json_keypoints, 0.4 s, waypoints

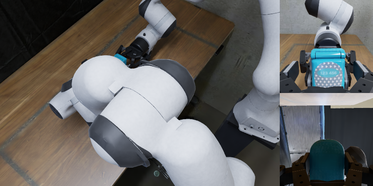R 549 -53 153, 0 100 0, -100 0 0, 50. L 553 -37 190, 1 -98 -21, -100 -1 1, 82. Camera 110 414 986, 31 -42 -86, -81 -59 0
{"right": {"points": [549.3, -173.1, 153.0, 583.9, -53.1, 153.2, 514.4, -53.2, 153.6]}, "left": {"points": [552.0, 80.6, 215.3, 501.8, -37.0, 190.3, 603.5, -36.2, 189.4]}}

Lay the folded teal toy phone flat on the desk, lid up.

{"right": {"points": [549.3, -173.1, 153.0, 563.9, -53.1, 153.3, 534.4, -53.2, 153.5]}, "left": {"points": [551.4, 81.1, 216.0, 521.3, -36.4, 190.8, 582.9, -35.9, 190.2]}}
